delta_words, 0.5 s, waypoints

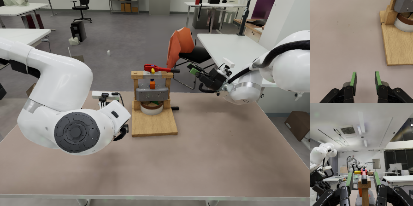R 169 326 684, -85 -51 -8, -10 1 99, 41. L -148 458 434, -7 71 70, 100 0 10, 40. Camera 563, 2 61 79, 100 -3 0

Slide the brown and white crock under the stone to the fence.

R right 15 up 5 tipaway 0 close 1 L tipaway 0 open 1
